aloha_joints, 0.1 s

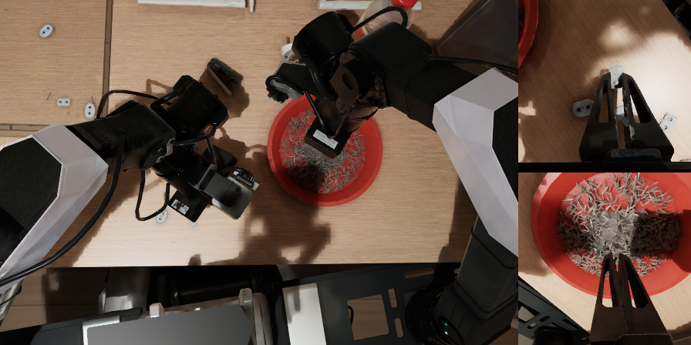R joints 24 113 -71 45 5 -27, 272 -193 72, -12 9 -99, 76 -63 -15, 3. L joints -49 135 -84 28 -35 81, 190 -49 38, -46 -49 -74, -75 67 2, 8. Camera 149 -19 850, 10 -9 -99, -14 -99 8
[-0.852, 2.356, -1.466, 0.482, -0.607, 1.412, 0.07, 0.421, 1.970, -1.231, 0.786, 0.093, -0.470, 0.02]

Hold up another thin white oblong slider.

[-0.831, 2.232, -1.260, 0.263, -0.582, 1.245, 0.03, 0.442, 1.982, -1.334, 0.885, 0.168, -0.366, 0.00]
